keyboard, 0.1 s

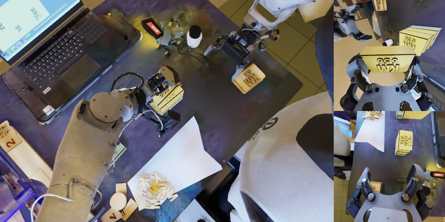R 157 776 372, -57 65 -51, -72 -8 69, 105. L -8 759 307, 60 59 54, -53 80 -29, 112. Camera 951, 0 96 29, 100 0 0

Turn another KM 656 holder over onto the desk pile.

R> d23 f14 w5 i4 e1 l7 L> d1 f9 w2 k5 q1 j5 x40
